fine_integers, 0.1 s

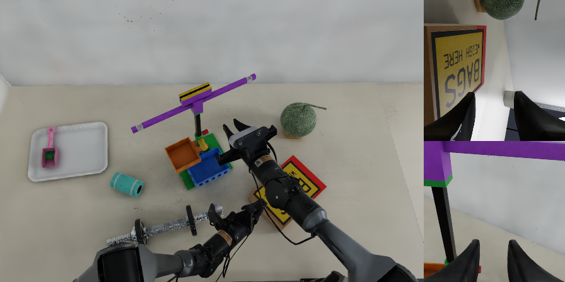R 387 -68 311, 85 44 -27, 47 -88 5, 25. L 220 -145 145, 64 -72 -27, 23 -16 96, 35. Camera -2 -7 1046, 43 -1 -90, -2 -100 0
38688,-6761,31110,-22382,-6066,-17142,2470,21960,-14534,14461,17246,7252,4657,3460

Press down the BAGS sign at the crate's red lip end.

38926,-8772,29965,-23227,-6612,-16309,0,20435,-16945,12235,18024,6868,4615,3418
